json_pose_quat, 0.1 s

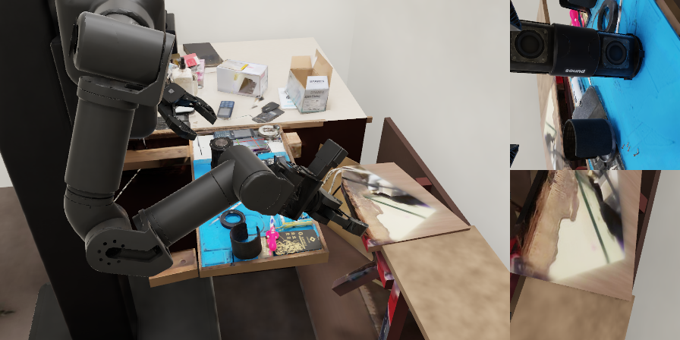R 442 -184 108, 73 25 -64, 35 -94 3, 88. L 138 149 164, 69 -52 -50, 60 80 -1, 90. Camera 102 -937 836, 12 79 -60, 99 -15 0
{"right": {"position": [0.442, -0.184, 0.108], "rotation": [0.060, -0.889, -0.168, -0.421], "gripper": 0.088}, "left": {"position": [0.138, 0.149, 0.164], "rotation": [0.475, 0.272, 0.821, -0.162], "gripper": 0.090}}

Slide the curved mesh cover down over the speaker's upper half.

{"right": {"position": [0.426, -0.153, 0.115], "rotation": [0.077, -0.882, -0.227, -0.405]}, "left": {"position": [0.144, 0.183, 0.166], "rotation": [0.474, 0.276, 0.821, -0.160]}}
